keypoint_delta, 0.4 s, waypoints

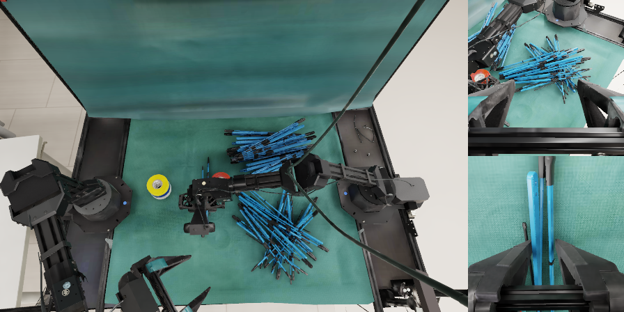R -103 964 258, 0 100 -2, -100 0 -2, 20. L -77 615 25, 74 43 51, 57 -1 -82, 70. Camera 980, 0 90 43, 100 0 0

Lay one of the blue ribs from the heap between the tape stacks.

R500506505483499501523499501 L500500500503500497498500504
